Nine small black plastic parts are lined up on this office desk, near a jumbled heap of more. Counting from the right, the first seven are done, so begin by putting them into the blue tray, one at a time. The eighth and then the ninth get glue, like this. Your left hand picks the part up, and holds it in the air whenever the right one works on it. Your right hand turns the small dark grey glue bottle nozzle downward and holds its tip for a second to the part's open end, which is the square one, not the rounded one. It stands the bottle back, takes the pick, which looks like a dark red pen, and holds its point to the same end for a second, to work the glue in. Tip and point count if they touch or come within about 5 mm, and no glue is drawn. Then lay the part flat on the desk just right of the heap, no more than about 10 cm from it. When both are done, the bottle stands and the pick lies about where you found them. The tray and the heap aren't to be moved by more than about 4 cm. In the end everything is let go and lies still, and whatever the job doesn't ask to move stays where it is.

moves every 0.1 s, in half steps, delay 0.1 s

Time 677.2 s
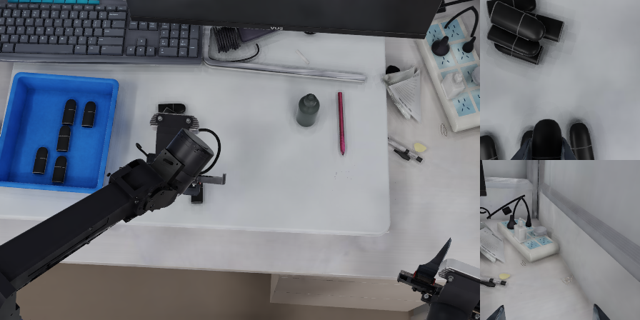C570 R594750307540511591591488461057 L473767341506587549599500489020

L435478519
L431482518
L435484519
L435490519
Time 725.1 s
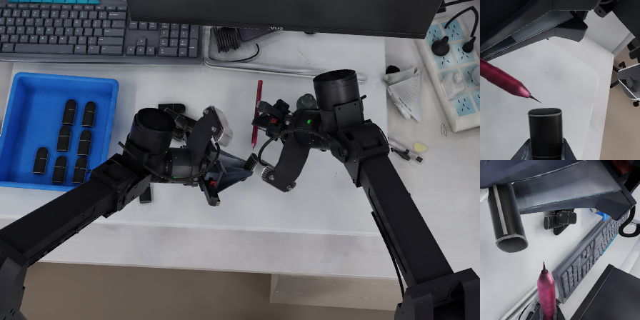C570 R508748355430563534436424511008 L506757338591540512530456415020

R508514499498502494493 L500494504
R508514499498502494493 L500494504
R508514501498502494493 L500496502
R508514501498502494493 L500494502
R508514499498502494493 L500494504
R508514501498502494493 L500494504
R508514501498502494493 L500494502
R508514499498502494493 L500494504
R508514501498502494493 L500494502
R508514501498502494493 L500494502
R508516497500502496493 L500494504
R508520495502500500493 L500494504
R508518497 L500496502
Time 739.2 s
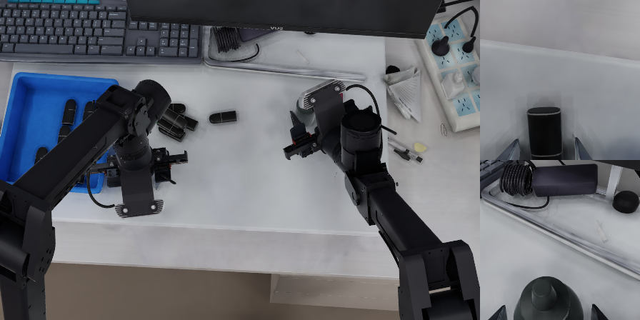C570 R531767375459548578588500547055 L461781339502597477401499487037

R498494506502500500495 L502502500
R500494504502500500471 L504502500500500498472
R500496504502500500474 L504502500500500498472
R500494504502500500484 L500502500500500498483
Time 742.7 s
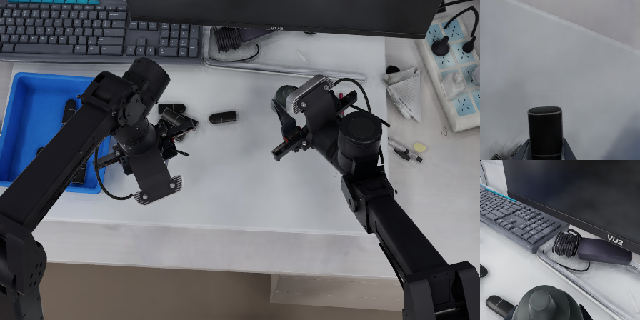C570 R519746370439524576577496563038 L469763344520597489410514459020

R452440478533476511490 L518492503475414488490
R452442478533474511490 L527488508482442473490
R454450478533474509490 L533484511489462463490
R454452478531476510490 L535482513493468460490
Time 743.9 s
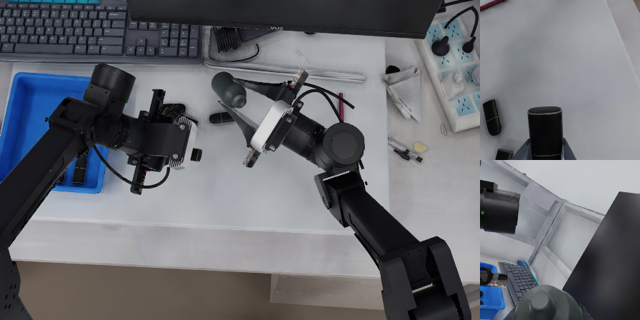C570 R497722359414479546549443566039 L481758348572569502481523404020

R500500502610530443490 L536470521495472458490
R500500502610530443490 L534470519495472458490
R500500502610530443490 L536468519495472458490
R502502502610530443490 L536466519497472458490
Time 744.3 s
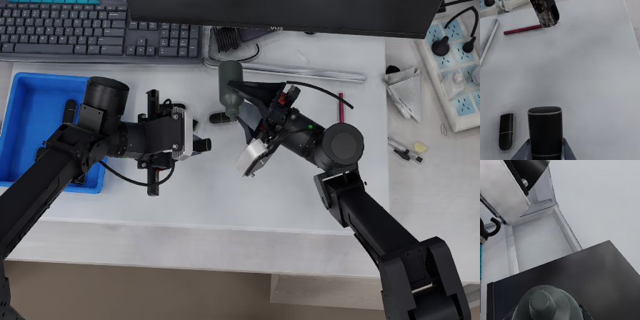C570 R496722358413479545526404505039 L486756350584552515505520402020

R502502502612530443490 L534464519497472458490
R502502502612530443490 L532464519497472458490
R502502504608528445490 L530466522497472460490
R502504504596526450490 L526468520499474464490
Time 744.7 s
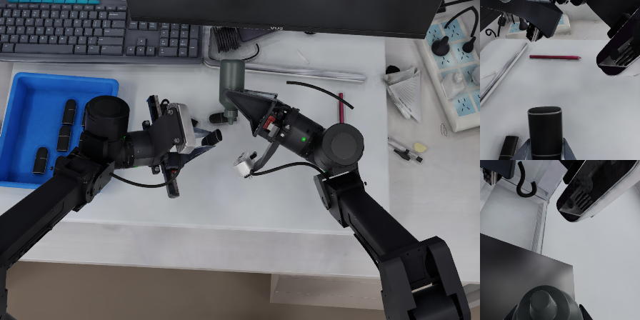C570 R496723358413478545489420440039 L491753352590533528526511404020

R502504502573520462490 L518470519502480472490
R496502504546514476490 L511478515500486480490
R493504509527508488490 L509484513501490484490
R489506511517506493490 L511488509501490486490
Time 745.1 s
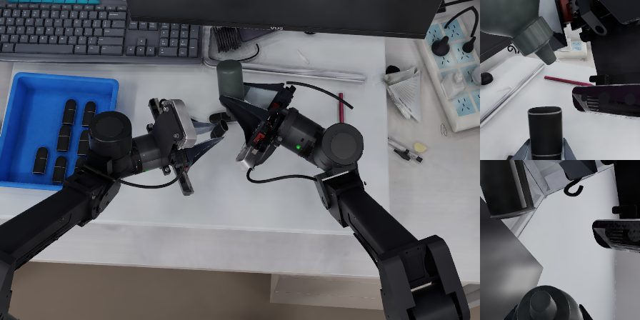C570 R496724359413479544469454417039 L494749354590521539539504408020

R487506511515506493490 L511490509503490488490
R489502511515506493490 L509488509503490488490
R495502508510506495490 L505490508503494492490
R498504506504504498490 L502492506504498496490
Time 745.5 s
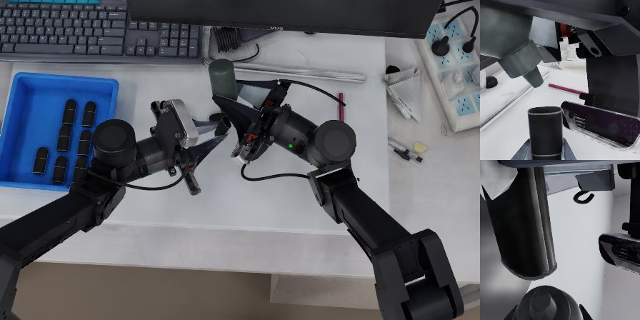C570 R493725360413479544466463414039 L496749354589516543544500410020

R500502506 L502494506
R500502504 L502494504
R500502504 L502494504
R502502504 L502494504
R502502504 L502492504
R500502504 L502492504
R500502504 L502494504
R500502504 L502492504
R502502504 L502492504
R502502504 L502494504
R500502504 L502494504
R500508502 L502492504
R500514500 L502492504
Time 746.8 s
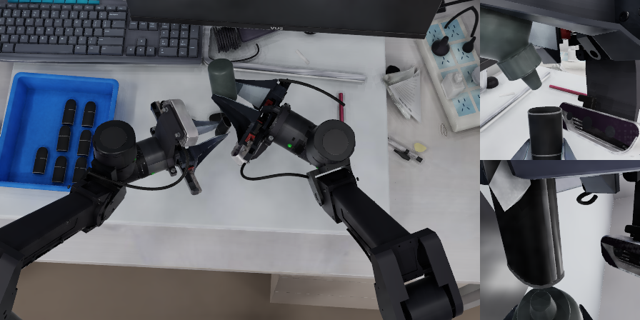C570 R493725361413479544465464413039 L496749354589515544544500410020

R500516498 L502494504
R502512498 L502494504
R502510498 L502492504
R502510498 L502494504
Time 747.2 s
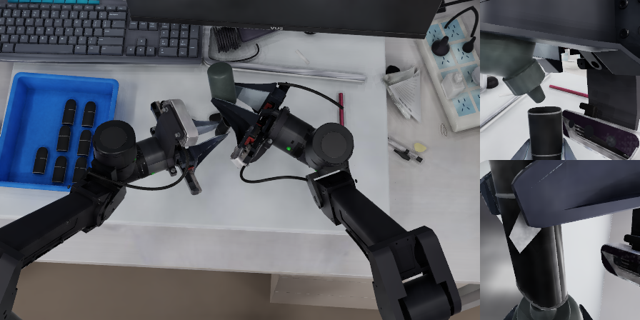C570 R493727360413479544465464413039 L496749354589515544544500410020

R500510498 L502494504
R500508500 L502492504
R502506500 L502492504
R502506502 L502494504
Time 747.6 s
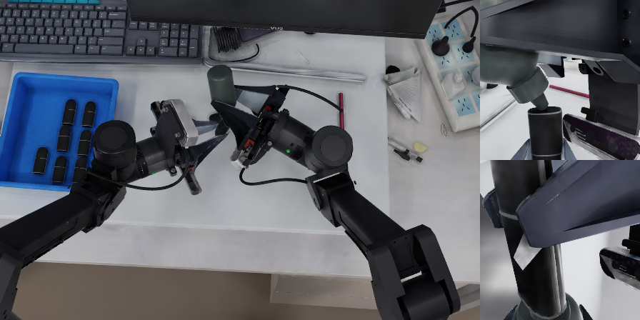C570 R493728360413479544465464413039 L496749354589515544544500410020

R502506502 L502494504
R500506502 L502492504
R500506502 L502492504
R502506502 L502492504
R502504502 L502492504
R500504502 L502492504
R500506502 L502492504
R500506502 L502492504
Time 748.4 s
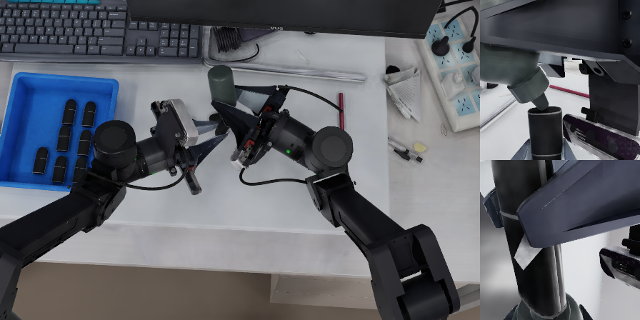C570 R493728360413479544465465413039 L496749354589515544544500410020

R500506500 L502494504
R500506500 L502494502
R500506500 L500496500
R500506498 L500496500
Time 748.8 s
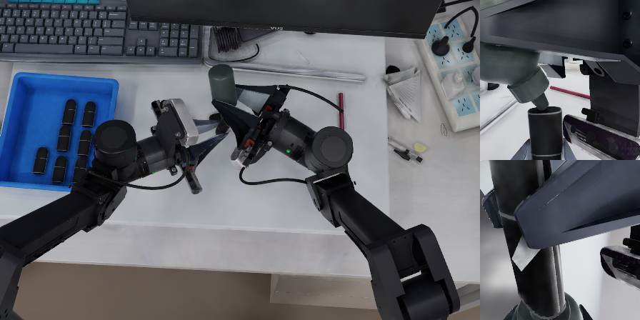C570 R493728360413478545464465413039 L496749355589514544544501410020

R500508498 L500496500
R500508500 L500496500
R500506498 L500496500
R500508498
R500508500
R498508500
R498510500
R500508500
R500508500
R500510500
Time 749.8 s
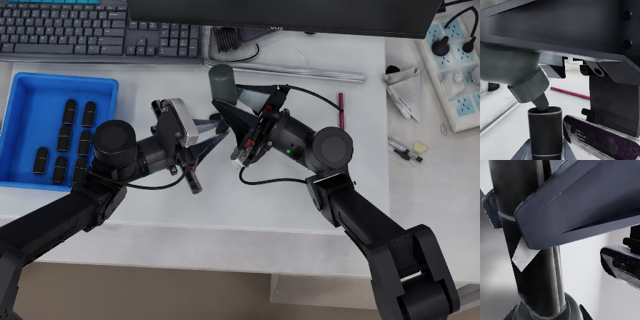C570 R493728360413478545464465413039 L496748355589514544544501410020

R498510500
R498510500
R498510500
R500510500
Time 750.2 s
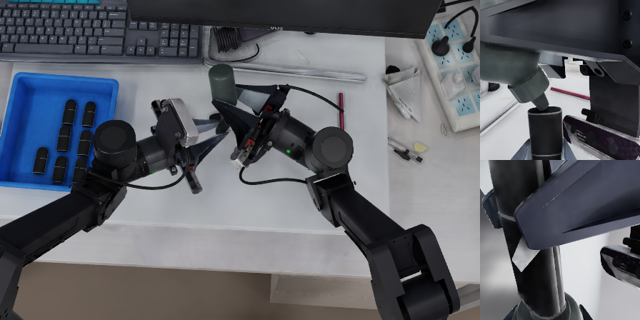C570 R493728360413478545464465413039 L496748355589514544544501410020

R500510500
R498510500
R511490493482496505490
R523472486469492513490
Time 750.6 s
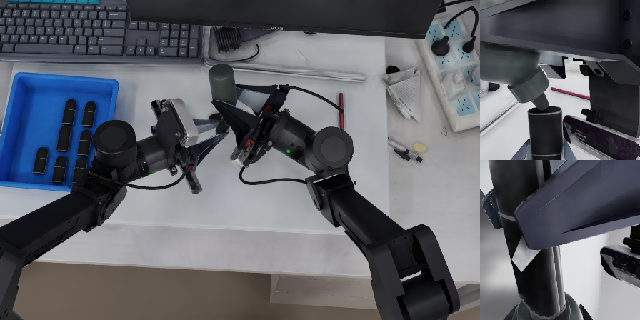C570 R494728360413478545464464414039 L496748355589514544544501410020

R519474488438484531490
R509484493417480545490 L500506500
R502500498402476552490 L500508500
R502498500398474553490 L500508500
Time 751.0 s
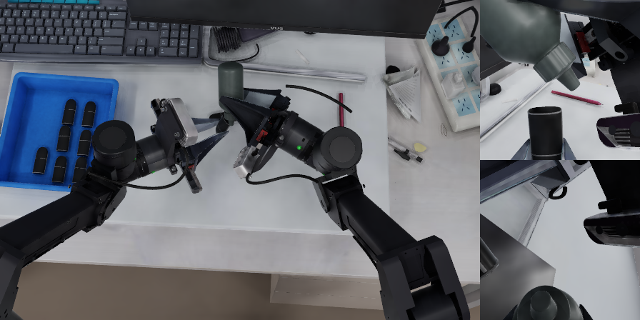C570 R496725358413479545482429432039 L496747355589512544544502410020

R502494500398474555490 L500506500
R502492498398474555490 L500506500
R504490498398476555490 L500506500
R504490498398476555490 L500506500
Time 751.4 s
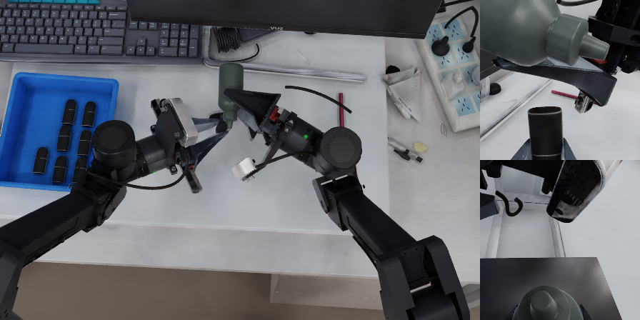C570 R496724357413479545516402487039 L496747355589512544544502410020

R502494500398474555490 L500506500
R502496500396474557490 L500506500
R502494500396474557490
R502494502398476555490
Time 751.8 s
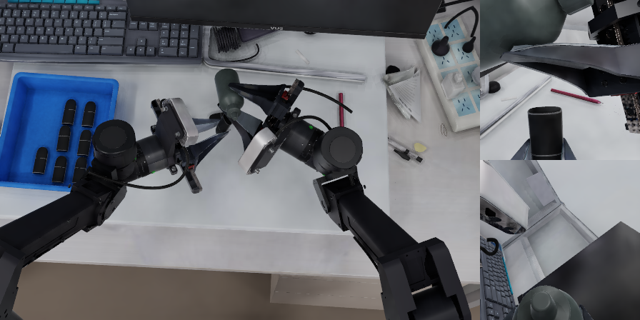C570 R496723357414479546544424548039 L496748355589513544544501410020

R521514510423494534490
R540534521445514515490
R550546528460526501490
R553548530466528497490
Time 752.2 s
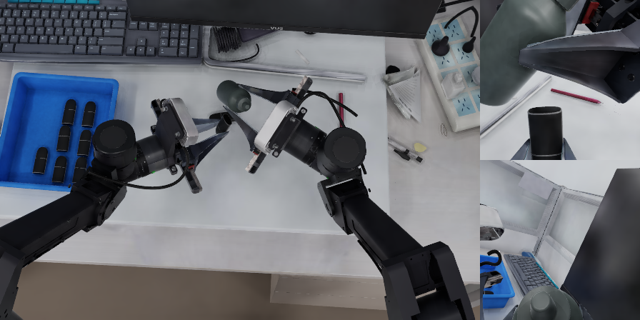C570 R500727360417486553554462575039 L496748355589513544544501410020

R552550528466526497490
R552548526466528497490
R552550526466528497490 L511510485484504503490
R552550526467526495490 L522518470468510505490
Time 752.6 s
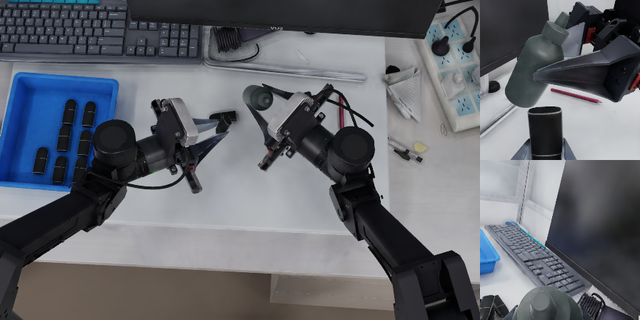C570 R509737365427501568566476571039 L496748355589514544544500410020

R552550526467526495490 L529524460456514508490
R552550524467528495490 L528522456454516508490
R552546524468528497490 L526524456454516508490
R552544526468526497490 L526524454454516508490
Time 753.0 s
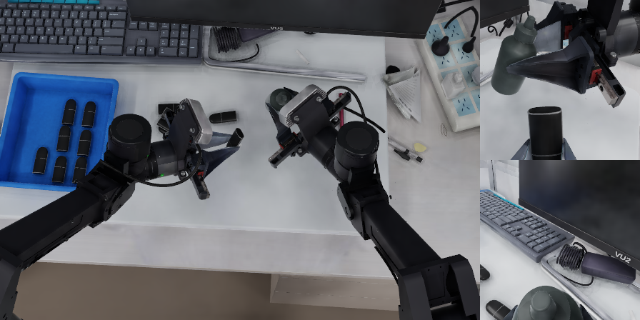C570 R518747370439520577576487564039 L501753348591528531537480409020

R552544526468526497490 L526524456456514508490
R550548524467526495490 L526528456456514508490
R542562519469522494490 L516518471472510504490
R535568515474518496490 L505508484486504501490
